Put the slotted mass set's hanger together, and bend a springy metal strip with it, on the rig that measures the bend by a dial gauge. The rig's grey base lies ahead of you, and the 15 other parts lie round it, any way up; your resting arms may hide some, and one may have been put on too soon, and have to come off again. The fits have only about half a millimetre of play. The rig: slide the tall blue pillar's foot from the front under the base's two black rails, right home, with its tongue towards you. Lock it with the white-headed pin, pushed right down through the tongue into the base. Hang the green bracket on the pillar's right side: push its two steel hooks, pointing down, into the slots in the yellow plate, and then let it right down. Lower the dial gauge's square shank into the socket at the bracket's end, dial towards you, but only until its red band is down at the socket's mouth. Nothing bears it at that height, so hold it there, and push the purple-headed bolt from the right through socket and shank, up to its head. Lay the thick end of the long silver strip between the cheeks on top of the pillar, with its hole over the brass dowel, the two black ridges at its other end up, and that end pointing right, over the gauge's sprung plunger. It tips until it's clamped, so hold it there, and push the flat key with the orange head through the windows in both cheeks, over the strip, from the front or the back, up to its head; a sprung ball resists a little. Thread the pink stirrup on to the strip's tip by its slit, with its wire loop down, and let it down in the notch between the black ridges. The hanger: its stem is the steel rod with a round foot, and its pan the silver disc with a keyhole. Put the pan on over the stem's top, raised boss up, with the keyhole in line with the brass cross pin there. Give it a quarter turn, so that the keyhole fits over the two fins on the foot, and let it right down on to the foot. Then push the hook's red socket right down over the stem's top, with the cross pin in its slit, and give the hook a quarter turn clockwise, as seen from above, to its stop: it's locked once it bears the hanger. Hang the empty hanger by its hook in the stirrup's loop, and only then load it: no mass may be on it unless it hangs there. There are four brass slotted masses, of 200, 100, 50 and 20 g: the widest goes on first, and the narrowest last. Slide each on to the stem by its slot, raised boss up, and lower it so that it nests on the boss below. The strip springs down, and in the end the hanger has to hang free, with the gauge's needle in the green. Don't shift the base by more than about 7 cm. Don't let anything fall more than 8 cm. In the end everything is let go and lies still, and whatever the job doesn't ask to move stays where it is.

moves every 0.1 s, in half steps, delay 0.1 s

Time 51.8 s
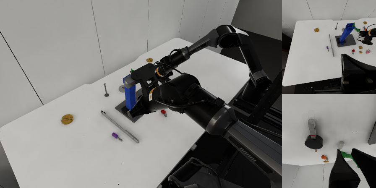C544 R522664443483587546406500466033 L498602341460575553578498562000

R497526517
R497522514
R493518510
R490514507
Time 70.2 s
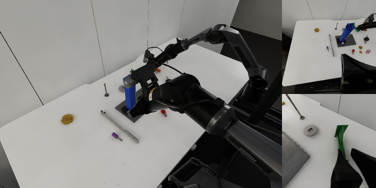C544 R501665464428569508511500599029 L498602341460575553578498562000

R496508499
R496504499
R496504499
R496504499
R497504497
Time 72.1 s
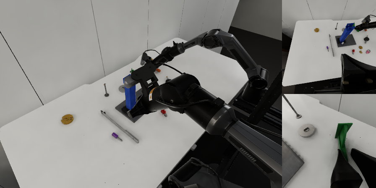C544 R496670465428569507510501599029 L498602341460575553578498562000

R489510491
R492508491
R492508491
R493506493500498500495
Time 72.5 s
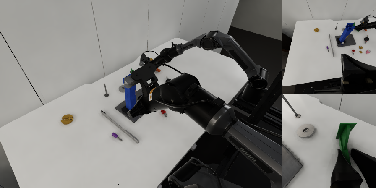C544 R495671465428569507510501600029 L498602341460575553578498562000

R494504494500498500495
R497502494500498500492
R497502494500500500494
R497502494500500500493
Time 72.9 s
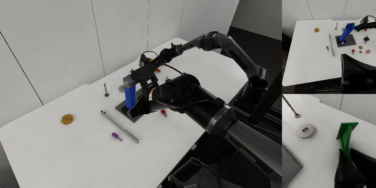C544 R494672465428569506510501600020 L498602341460575553578498562000

R499502496501500499495
R497502497501500499494
R499502499501500499495
R500500500500500500495
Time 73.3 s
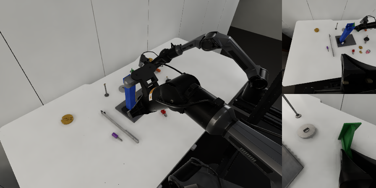C544 R494672464428569506509501600014 L498602341460575553578498562000

R500500500500500500495
R501500499500500500487
R500502500500500500487
R501502499500500500487
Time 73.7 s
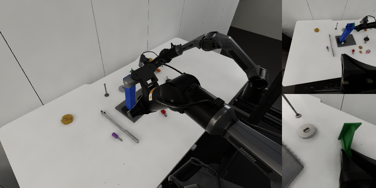C544 R494672464428569506509501600014 L498602341460575553578498562000

hold
hold
hold
R501476499
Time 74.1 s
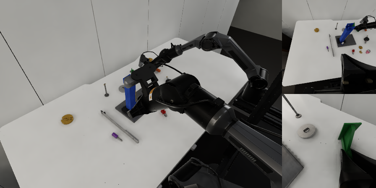C544 R494672464428569506509501600014 L498602341460575553578498562000

R501452499
R506440472500486500490
R508430448503472500490
R510440424501458501490
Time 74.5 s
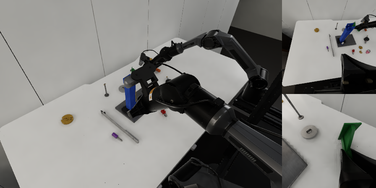C544 R495666461428570502505502600014 L498602341460575553578498562000

R512454411501452501490
R508470437501466501490
R508472437501466501490
R510470432501464501490
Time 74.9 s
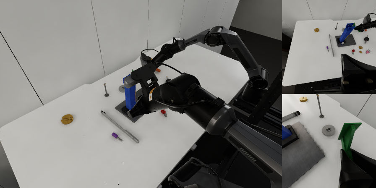C544 R497663449430570487483501598014 L498602341460575553578498562000

R508470448500470503490
R510468438500466503490
R513468430501462501490
R511472445501470501490
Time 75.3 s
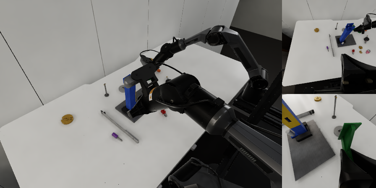C544 R498660439433570474465502594014 L498602341460575553578498562000

R512472438503466503490
R515472430503460503490
R514474448501468501490
R514472439501466501490
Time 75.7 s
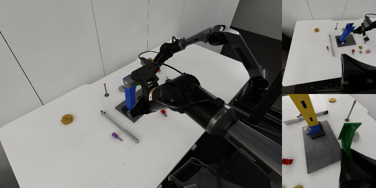C544 R500658428439570462448502585014 L498602341460575553578498562000

R514470439501464501490
R509468449503470503490
R505468453504472504490
R504470460504476504490
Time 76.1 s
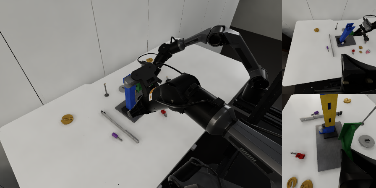C544 R502657419447570452435503576014 L498602341460575553578498562000

R502470465503476503490
R501472469501480504490
R500476480501486504490
R496484487503492503490
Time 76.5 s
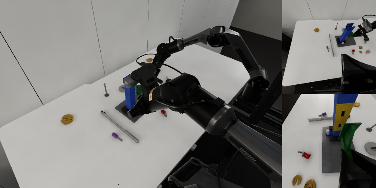C544 R502654414452570447428503569014 L498602341460575553578498562000

R490484490
R487484490
R487488490
R487492490
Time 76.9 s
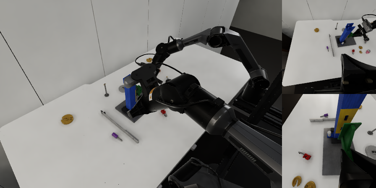C544 R501653412452570447426500568014 L498602341460575553578498562000

R487494490
R492494494
R494492497
R496492501
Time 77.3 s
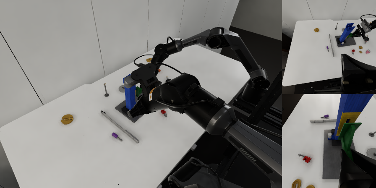C544 R500653410452570447426501567014 L498602341460575553578498562000

R496492504
R496492504
R496492504
R497494503
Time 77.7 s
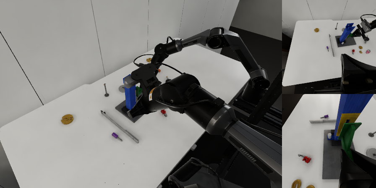C544 R499653410452570447426500568014 L498602341460575553578498562000

hold
hold
hold
hold
